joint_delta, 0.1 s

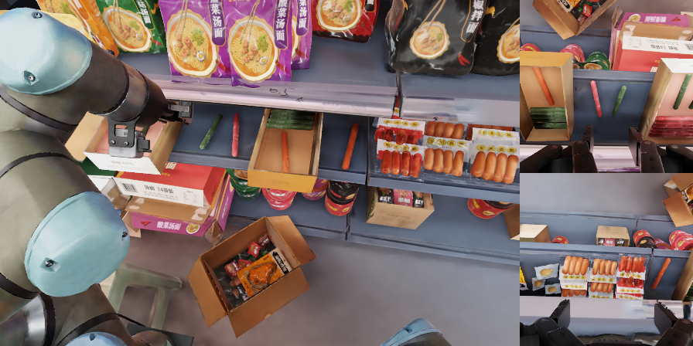R joints 45 -127 110 -95 -70 -41, 379 -360 426, 49 1 -87, -3 100 0, 88. L joints 55 -121 123 -118 -71 -32, 433 275 336, 53 4 -85, -5 100 2, 40. Camera 80 2 745, 51 17 -84, 18 -98 -9

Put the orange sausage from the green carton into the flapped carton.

L435572542394550425499
